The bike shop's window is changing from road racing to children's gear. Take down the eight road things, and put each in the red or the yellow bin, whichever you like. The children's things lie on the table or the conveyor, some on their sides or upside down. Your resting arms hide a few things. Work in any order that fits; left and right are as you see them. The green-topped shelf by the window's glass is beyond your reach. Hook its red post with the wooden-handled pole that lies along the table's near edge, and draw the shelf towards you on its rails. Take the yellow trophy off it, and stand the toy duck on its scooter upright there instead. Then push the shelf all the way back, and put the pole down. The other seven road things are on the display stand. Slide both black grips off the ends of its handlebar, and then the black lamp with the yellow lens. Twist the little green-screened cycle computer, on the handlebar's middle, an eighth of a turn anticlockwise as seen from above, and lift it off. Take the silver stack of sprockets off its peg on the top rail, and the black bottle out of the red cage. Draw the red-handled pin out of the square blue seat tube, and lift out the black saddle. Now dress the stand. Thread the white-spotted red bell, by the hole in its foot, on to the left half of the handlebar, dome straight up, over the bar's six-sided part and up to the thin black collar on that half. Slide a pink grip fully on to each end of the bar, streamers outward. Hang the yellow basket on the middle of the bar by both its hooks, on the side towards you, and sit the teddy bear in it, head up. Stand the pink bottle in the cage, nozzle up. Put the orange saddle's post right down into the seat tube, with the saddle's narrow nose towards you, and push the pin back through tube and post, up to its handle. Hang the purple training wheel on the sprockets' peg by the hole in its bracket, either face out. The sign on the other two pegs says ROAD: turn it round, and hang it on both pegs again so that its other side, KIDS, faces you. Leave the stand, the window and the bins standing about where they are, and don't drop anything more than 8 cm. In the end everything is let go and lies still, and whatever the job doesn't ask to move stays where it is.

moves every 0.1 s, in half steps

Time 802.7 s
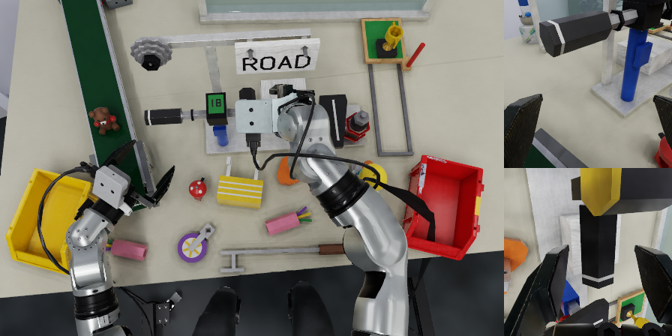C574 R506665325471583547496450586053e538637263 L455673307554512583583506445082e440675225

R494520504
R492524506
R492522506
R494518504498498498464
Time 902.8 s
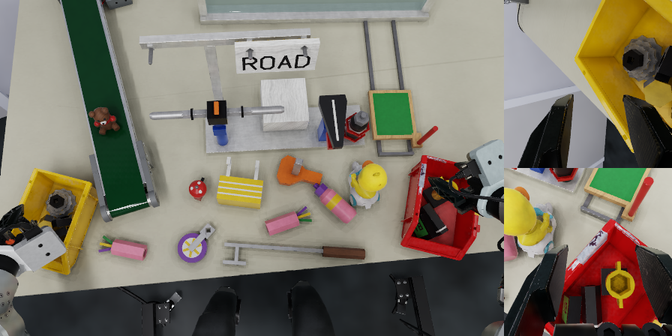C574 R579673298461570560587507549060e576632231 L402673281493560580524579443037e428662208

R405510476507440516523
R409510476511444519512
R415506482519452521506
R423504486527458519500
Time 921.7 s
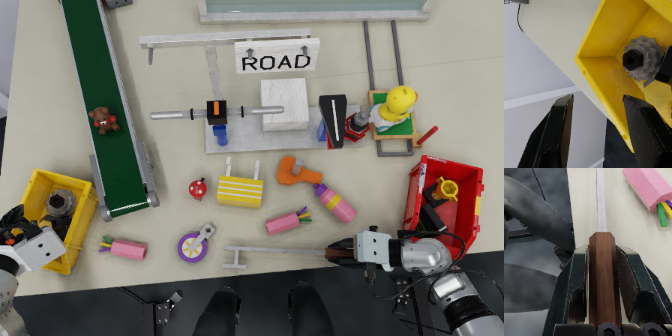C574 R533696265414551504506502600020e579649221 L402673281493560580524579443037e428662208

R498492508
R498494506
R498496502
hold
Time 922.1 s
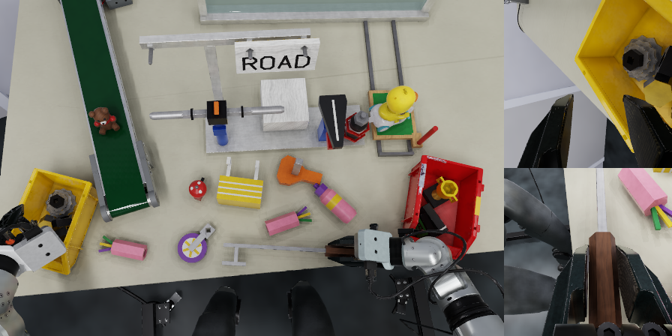C574 R533695265414550505506501600020e578650221 L402673281493560580524579443037e428662208

Re497526486
Re489554473
R504504500e481572471
R508500504502500494490e479562479
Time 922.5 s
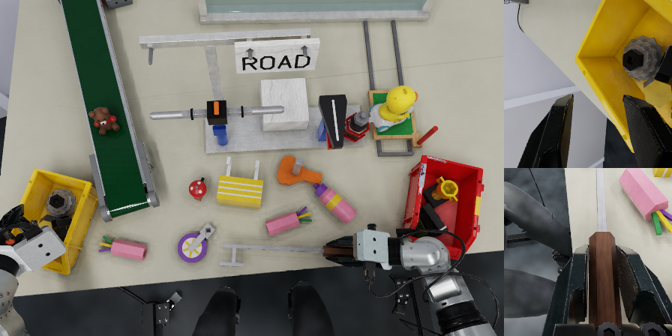C574 R532694266413549505505500600020e577657218 L402673281493560580524579443037e428662208

R508500502
R506504498
R504506494
R500504496
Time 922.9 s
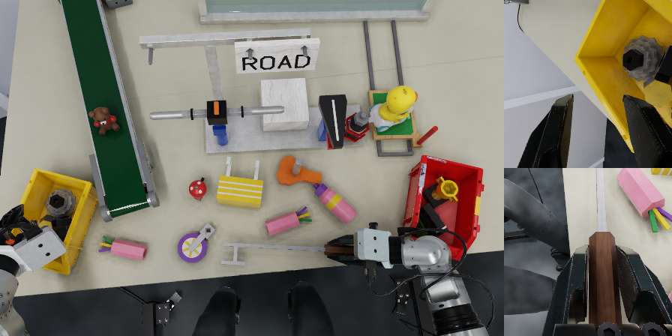C574 R533695266414550505506500600020e576660217 L402673281493560580524579443037e428662208

hold
hold
hold
hold
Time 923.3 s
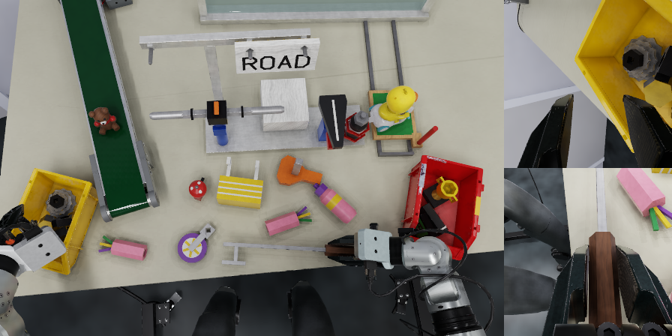C574 R533695266414550505506500600020e575661216 L402673281493560580524579443037e428662208

hold
hold
R516486499500504500490
R534470498500506498490
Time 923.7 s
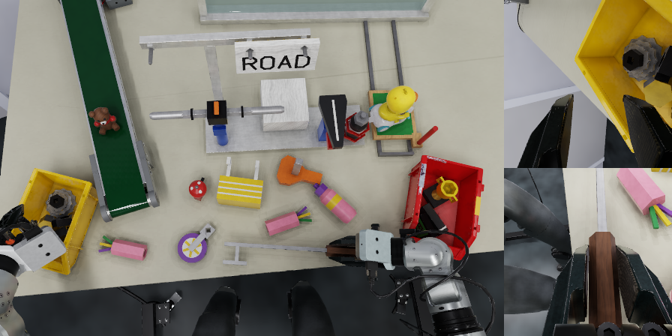C574 R534694265414551506507501600020e576660215 L402673281493560580524579443037e428662208

R556452501500512494490
R570438505504516490490
R576440511501522486490e521424481
R575442515499526484490e517424487
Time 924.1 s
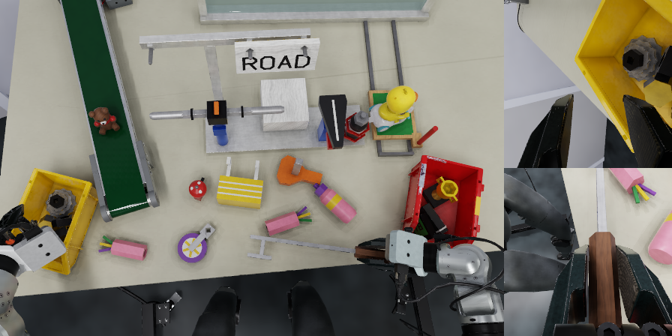C574 R547686264420558513517502599020e579651211 L402673281493560580524579443037e428662208

R569452523497532486490
R561458525496536490490
R557464527494536492490
R557468527494538492490
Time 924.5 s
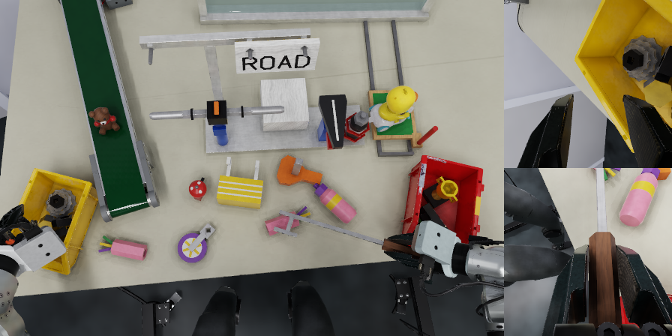C574 R557681267428565525536504593020e580643210 L402673281493560580524579443037e428662208

R555470525494538494490
R555470523492538494490
R553468520492538494490e500468502
R555468521494540496490
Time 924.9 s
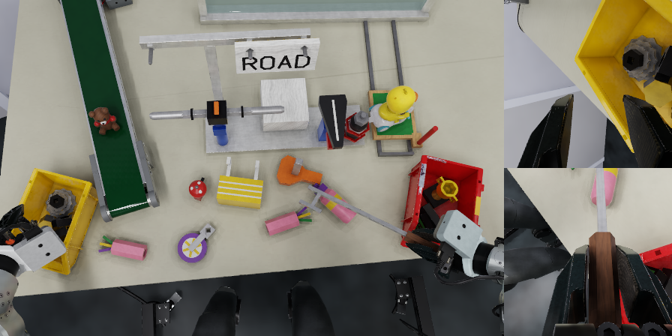C574 R566677270438570535556508583020e580639209 L402673281493560580524579443037e428662208

R553464520496540496490
R553462520496540498490
R551460516496540498490
R553460514496542500490
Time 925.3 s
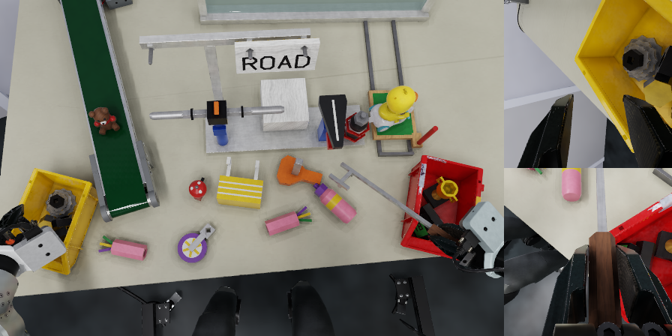C574 R574672272448572546573509567020e580636210 L402673281493560580524579443037e428662208

R551460512498542502490
R549458512500540502490
R548458510500540504490
R546456510502540506490
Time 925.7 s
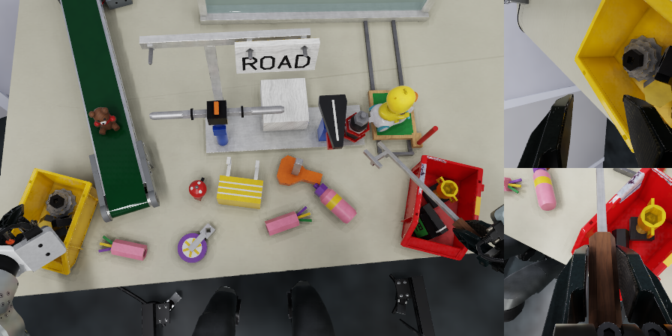C574 R582666273459572556587511548020e580634210 L402673281493560580524579443037e428662208

R546456510504540506490
R546456510506540504490
R543458516502538496490
R541462518499536488490
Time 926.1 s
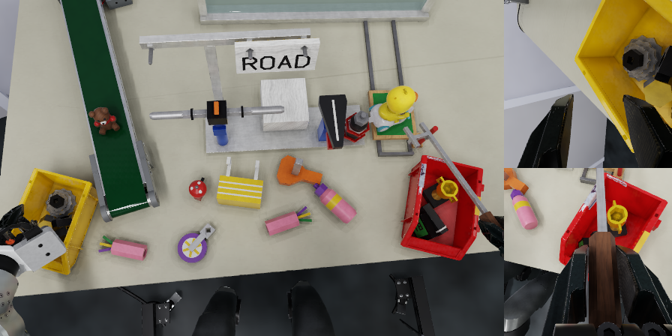C574 R590659275473571565596511528020e579632212 L402673281493560580524579443037e428662208

R535474516495528480490
R532486511491524478490
R522494507493514484490
R512496505496508492490
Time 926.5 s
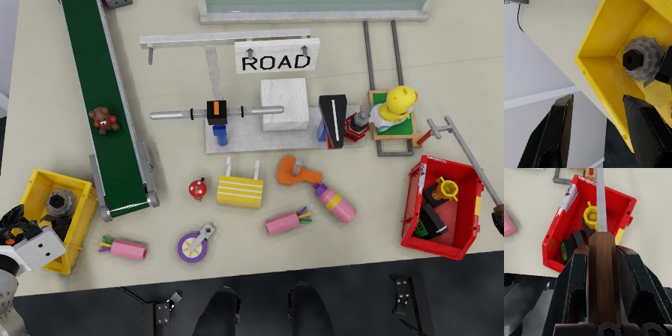C574 R594657277488576564599502516020e579629214 L402673281493560580524579443037e428662208

R508498500
R506498502
R504496502
R504496502
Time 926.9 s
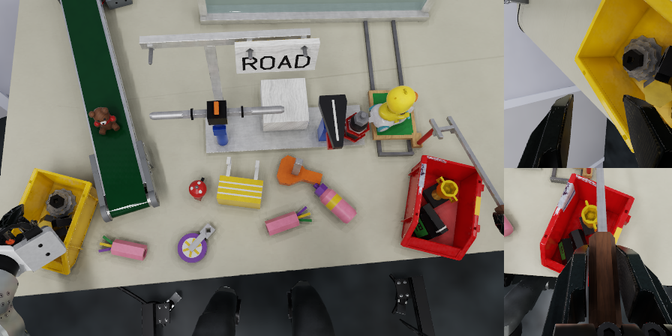C574 R594657277489576564599501515020e579629215 L402673281493560580524579443037e428662208

R504498502
hold
hold
hold
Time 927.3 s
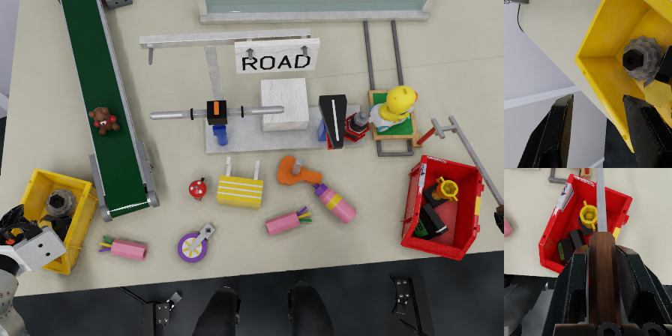C574 R595657277490576564599501515020e579629215 L402673281493560580524579443037e428662208

hold
R500506500
R498514500498502500490
R498522500
R496528498496502502490
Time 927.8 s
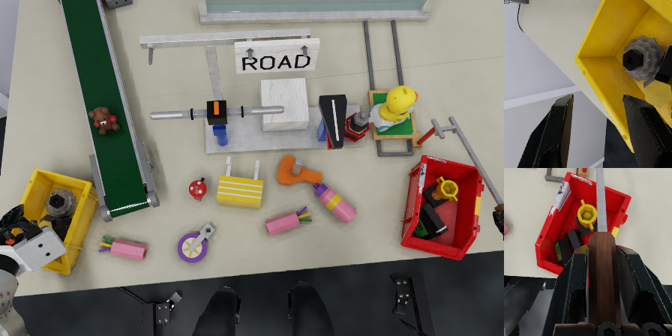C574 R595659277492577563599500514020e579629215 L402673281493560580524579443037e428662208

R498536496
R498540498
R498544498
R498546498
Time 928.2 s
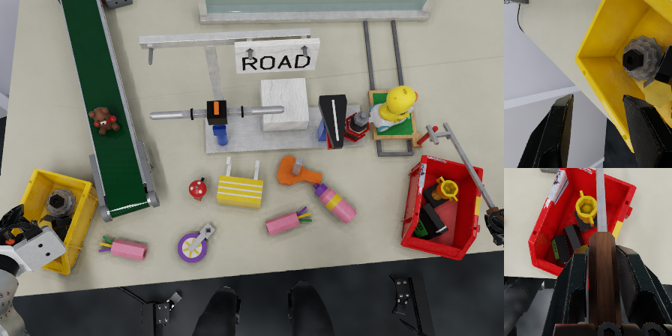C574 R595665277492578562599500513020e579631214 L402673281493560580524579443037e428662208

R498546498
R498546500
R498530500
R498516498
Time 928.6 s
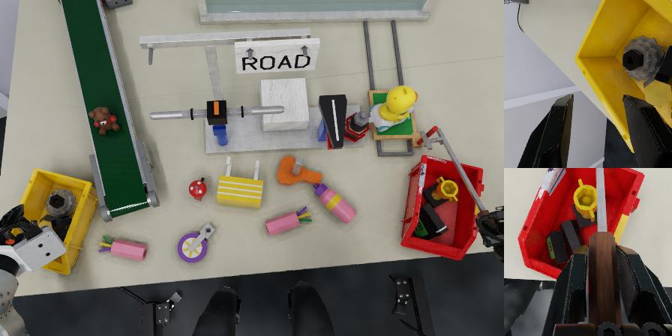C574 R595671277492578562599500514020e580633213 L402673281493560580524579443037e428662208

R498506498
R498504498
R498504498
hold
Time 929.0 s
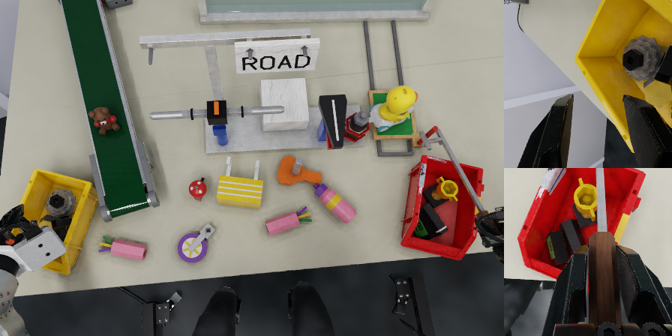C574 R595672277491578562599500514020e580634213 L402673281493560580524579443037e428662208

hold
hold
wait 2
Re504528506
Re503556516
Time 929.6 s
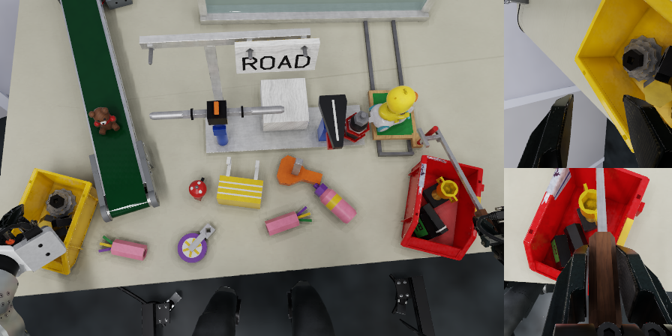C574 R593671278489576565599503514020e580636213 L402673281493560580524579443037e428662208

R506506492494502498490e501574526
R510508490492502494490e497564530
R508510490492502496490
R502512492494504500490
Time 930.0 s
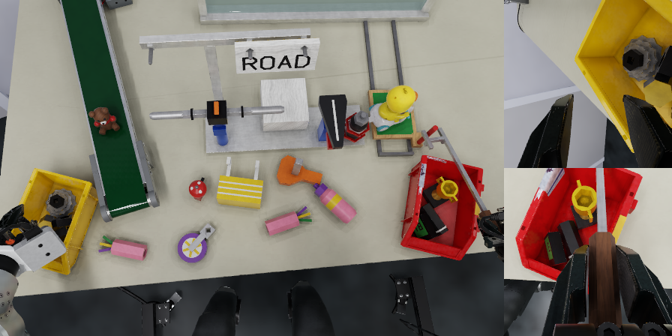C574 R596672277492578562599499514020e580645216 L402673281493560580524579443037e428662208

R490506500
R488498505
R492500506
R496500504
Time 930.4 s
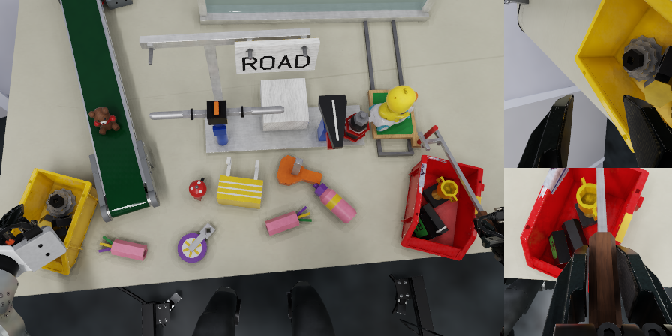C574 R594672277490578562599501514020e580646217 L402673281493560580524579443037e428662208

hold
R500504508
R499506516502498500490
R499508522
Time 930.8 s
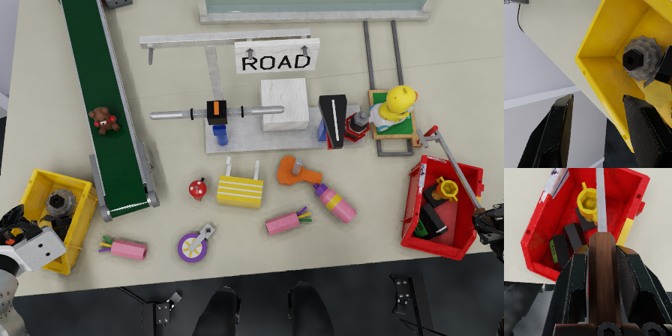C574 R594672279490577563599501514020e580647218 L402673281493560580524579443037e428662208

R501512524
R501514530504498500490
R500514536506498500490
R500516544508498500490
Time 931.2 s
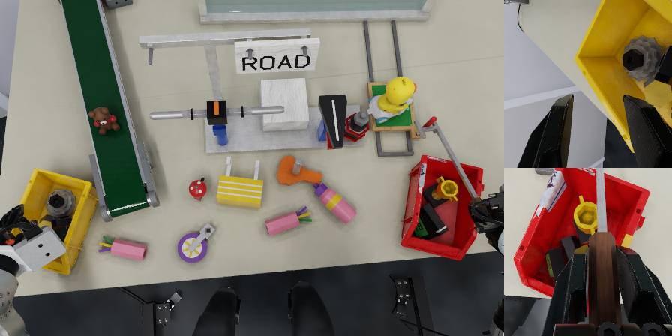C574 R594674284489576564599501515020e579648222 L402673281493560580524579443037e428662208

R500518550508500500490
R498518552506500500490
R496516552504502500490
R494516552502502500490
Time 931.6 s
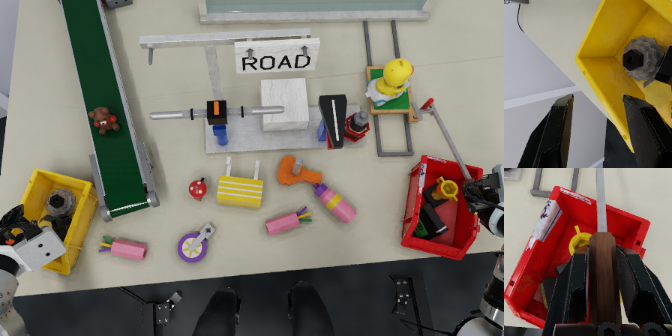C574 R593676294489573568599501514020e577649229 L402673281493560580524579443037e428662208

R492516552502504500490
R488516551502506500490
R488512551502508498490
R484508551502510498490
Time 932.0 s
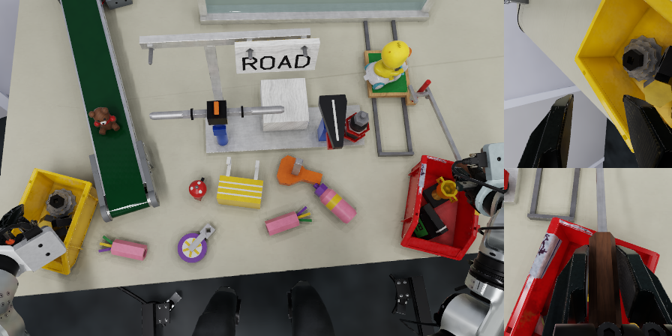C574 R591678303492571570600502509020e573650237 L402673281493560580524579443037e428662208

R480508549502512498490
R478504549502514498490
R478502549502514498490
R476504549504514498490
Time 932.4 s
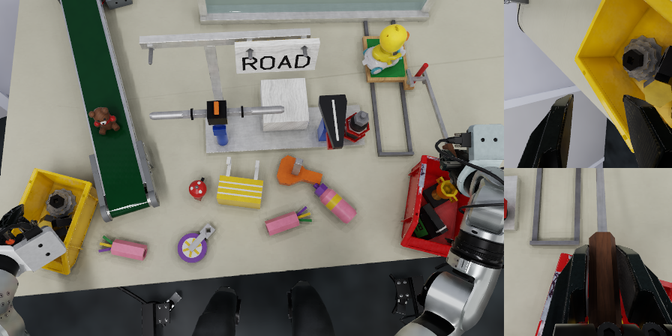C574 R587680311498571571600502501020e569651244 L402673281493560580524579443037e428662208

R478500545506514496490
R480498533506510496490
R485490531506508496490
R485488529508506496490
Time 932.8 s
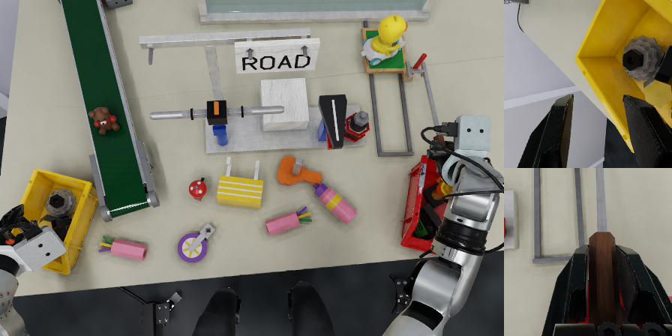C574 R585682316504570571600502493020e565652248 L402673281493560580524579443037e428662208

R483490529508504498490
R485486527508504496490
R485484527508504496490
R487484525508502496490
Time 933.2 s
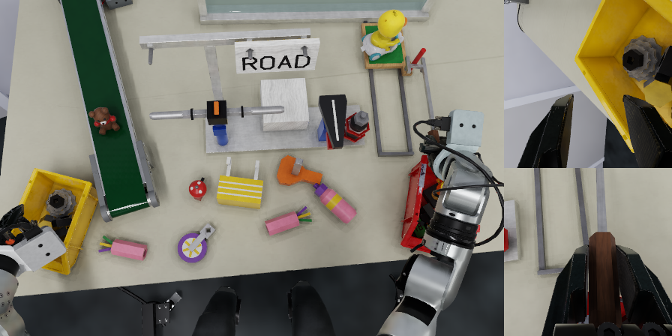C574 R583683318507569572599502489020e562652251 L402673281493560580524579443037e428662208

R487484525508502496490
R487482527508502496490
R485482525508500496490
R489482522506498496490
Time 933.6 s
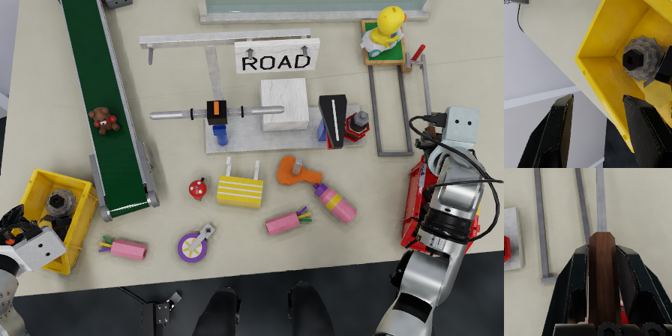C574 R582683320509568572599502486020e561652252 L402673281493560580524579443037e428662208

R491480518506498496490
R491480516506496496490
R491482516506496494490
R491480516506496496490
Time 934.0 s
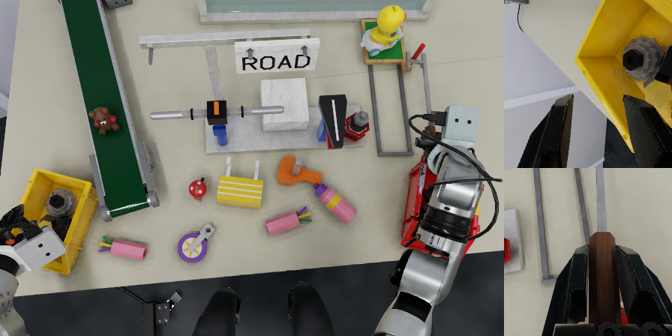C574 R582682321509568573599501486020e560652252 L402673281493560580524579443037e428662208

R491482514506496496490
R492488510504496498490
R494488510506496498490
R494490508
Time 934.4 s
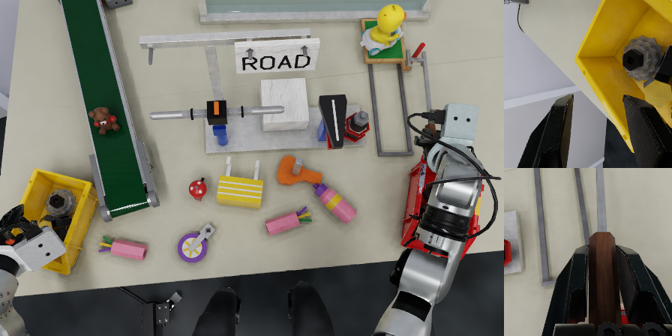C574 R582682321510568573599500486020e560652253 L402673281493560580524579443037e428662208

R494492508
R496492506
R496494506
R496494506
R496494506
R496494506
R496494506
R496494506
R496494506
R496494506
R496496506
R496494506
R492488490
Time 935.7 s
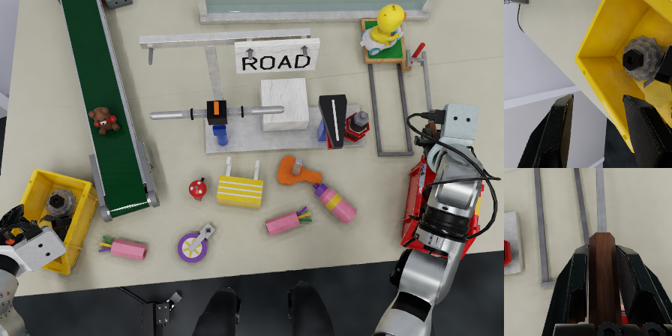C574 R582681321510567573599499487020e560652252 L402673281493560580524579443037e428662208

R487482475506498502490
R486478459506496506490
R491490442500498510490
R489496435497490518490
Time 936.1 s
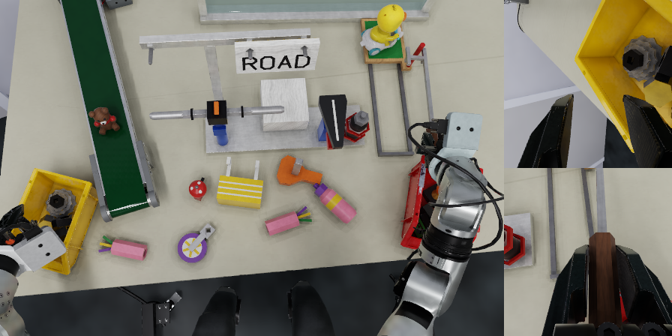C574 R579676316506562578600501491020e563657247 L402673281493560580524579443037e428662208

R485486439501480522490
R483480443505476520490
R480482445507474518490
R474478449509472516490
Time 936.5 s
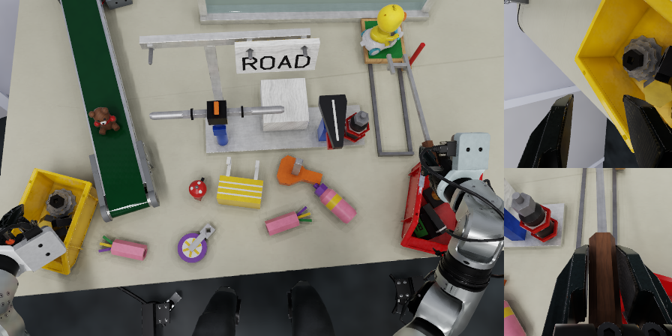C574 R575672309486556582599512509020e569659239 L402673281493560580524579443037e428662208

R476476449509472512490
R472474451510470510490
R472478451508470508490
R470482451506470506490
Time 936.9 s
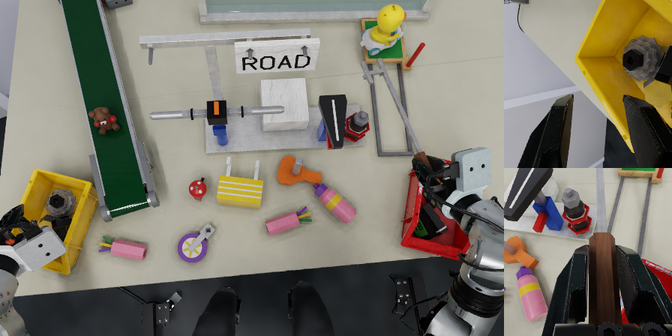C574 R568667302466548581594515530020e572660232 L402673281493560580524579443037e428662208

R470488451506470504490
R470494451502468502490
R472496453500468502490e518488457
R474502453498468500490
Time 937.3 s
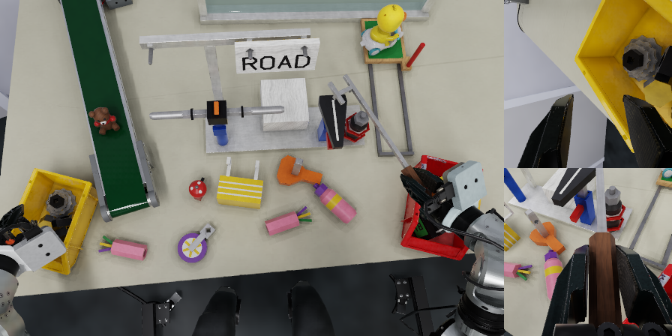C574 R561664294449544574585512552020e575659226 L402673281493560580524579443037e428662208

R470508453498468502490
R470512455496468500490
R474514455496470498490
R476524457492470496490
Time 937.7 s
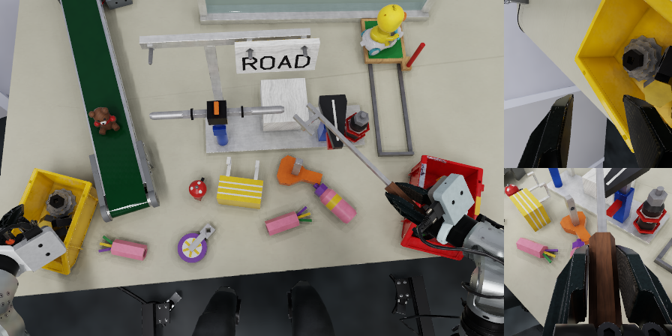C574 R553665287433543561570509570020e576659222 L402673281493560580524579443037e428662208

R476530457490470496490
R476538461490472494490
R478542461490472492490
R478546463490472492490
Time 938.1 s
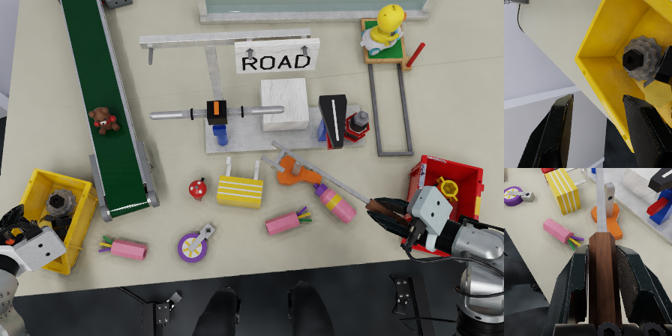C574 R546669281423546544552507585020e576659219 L402673281493560580524579443037e428662208

R476552461488472493490
R476556461490474494490
R474560461490474494490e501500482
R474564461492474496490e501500482
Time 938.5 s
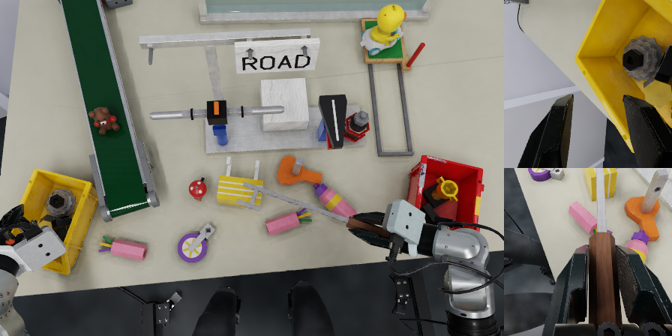C574 R539676275417550526532505594020e575661218 L402673281493560580524579443037e428662208

R472568459494472498490
R470570459498472500490
R472580457498474498490
R480582463500482494490
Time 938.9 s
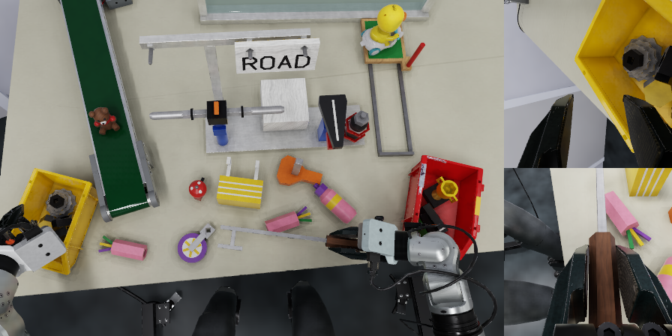C574 R531686268414549510511500599020e574663217 L402673281493560580524579443037e428662208

R485580467500486494490e495510484
R499572480496496494490e499502488
R509566488492504496490
R514552495490510498490
